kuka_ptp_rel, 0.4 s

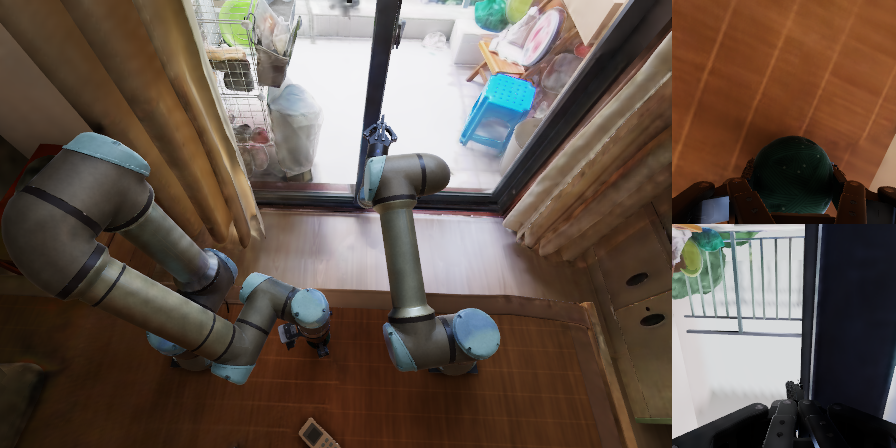R joints 99 -20 83 -260 -107 -4, 775 -187 124, 96 -14 26, 15 99 0, 0. L joints -21 -100 145 -137 -89 -40, 18 20 41, 1 -3 -100, 94 34 0, 62. Camera -176 -17 1057, 48 -1 -88, 2 -100 2

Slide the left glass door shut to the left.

R: PTP_REL {A1 0.14, A2 0.04, A3 -0.14, A4 0.09, A5 -0.15, A6 -0.04}
L: PTP_REL {A1 -0.04, A2 1.28, A3 0.54, A4 -1.85, A5 0.00, A6 -0.03}
L: GRIP(22.1)
